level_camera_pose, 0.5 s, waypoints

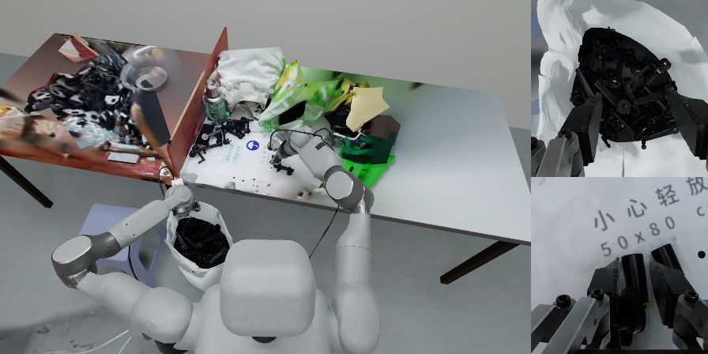R 54 1158 872, -31 89 33, 53 -12 84, 26. L -307 1230 639, -8 96 28, 96 0 26, 49. Camera 1173, 1 83 56, 100 -2 0
R513789468469589533553488584026 L423808410492596528596500526049

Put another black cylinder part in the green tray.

R513789468469589533554488584000 L423808410492596528597500526050
